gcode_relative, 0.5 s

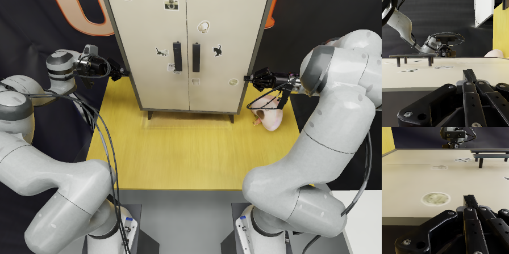R 555 -268 410, 18 98 -3, 1 3 100, 0. L 599 260 409, -30 -95 -3, 1 3 -100, 0. Camera -153 -26 1139, 53 0 -85, -1 -100 -1

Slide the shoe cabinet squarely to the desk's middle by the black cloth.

T1 G91 G1 X8.6 Y-2.0 Z-2.6 A-0.5 B-0.5 C-2.1 S0.1
T2 G91 G1 X10.2 Y-4.8 Z-2.5
